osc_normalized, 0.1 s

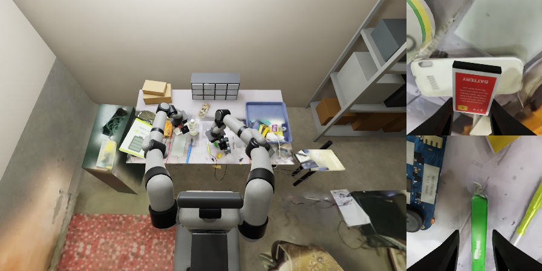R 468 -42 21, -1 0 -100, -43 90 1, 33. L 571 173 32, 7 -1 -100, -48 88 -5, 36. Camera -122 11 1205, 46 1 -89, 1 -100 -1

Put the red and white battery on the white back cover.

[0.003, 0.001, -0.004, 0.000, 0.000, 0.000, 0.24, -0.003, -0.007, -0.008, 0.000, 0.000, 0.000, 0.48]
